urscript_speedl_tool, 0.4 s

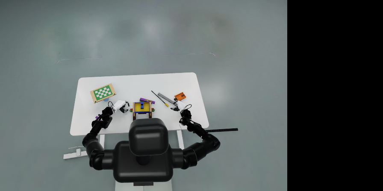R 251 1262 560, -73 55 41, 52 7 85, 45, tips -45 116 186, -45 180 203, -49 123 148, -68 130 138, -88 137 128. L -141 1292 555, 78 62 -10, 22 -13 97, 27, tips 36 112 189, 39 176 200, 43 125 148, 65 130 140, 85 134 133. Camera 1309, 0 88 47, 100 0 0

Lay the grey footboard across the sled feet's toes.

speedl(in_tool([-0.046, 0.056, -0.025, -0.25, -0.25, 0.10]), a=5) # right
rq_move(161) # right
set_thumb([0.000, 0.000, 0.000]) # right
set_index([-0.003, -0.013, 0.000]) # right
set_middle([0.000, 0.000, 0.000]) # right
set_ring([0.000, 0.000, 0.000]) # right
set_little([0.000, 0.000, 0.000]) # right
speedl(in_tool([0.000, 0.000, 0.000, 0.00, 0.00, 0.00]), a=5) # left
rq_move(167) # left
set_thumb([0.000, 0.000, 0.000]) # left
set_index([0.000, 0.000, 0.000]) # left
set_middle([0.000, 0.000, 0.000]) # left
set_ring([0.000, 0.000, 0.000]) # left
set_little([0.000, 0.000, 0.000]) # left
